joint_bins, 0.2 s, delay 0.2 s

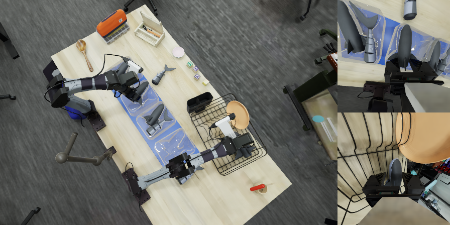R joints -13 148 135 -47 -1 -93, 613 -381 48, 50 -9 -86, 85 -13 50, 69. L joints -11 78 52 -50 0 -28, 270 194 80, 24 -4 -97, 27 -96 11, 47. Camera 180 -306 1258, 16 24 -96, 82 -57 0

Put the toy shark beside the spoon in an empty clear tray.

128 128 128 127 127 128 192 128 129 130 127 128 127 10
